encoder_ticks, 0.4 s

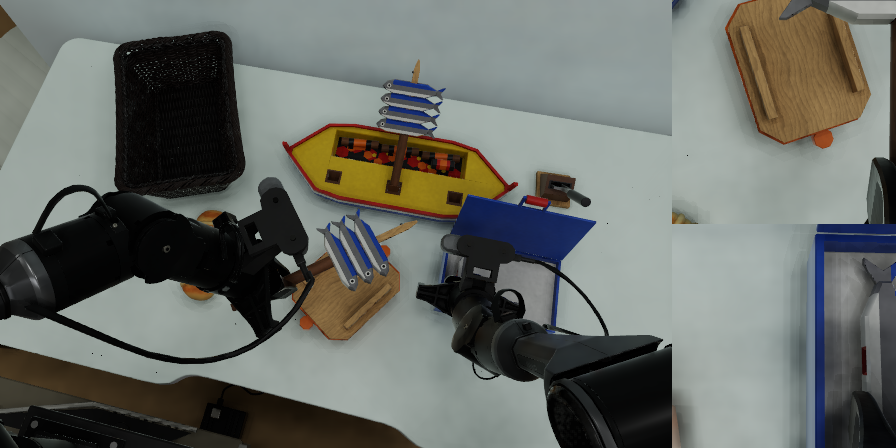R joints 28 125 -45 47 -17 -22, 354 -158 41, 46 0 -89, 2 -100 1, 19. L joints -33 87 -50 -21 37 32, 257 81 230, 18 -42 -89, -78 -61 13, 13. Camera 116 -16 823, 36 8 -93, 23 -97 0
2366,3471,1538,2586,1857,1792,19,1674,3042,1476,1806,2470,2412,13

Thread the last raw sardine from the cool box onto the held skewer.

2332,3333,1546,2714,1999,1605,8,1735,3134,1398,1862,2595,2542,0
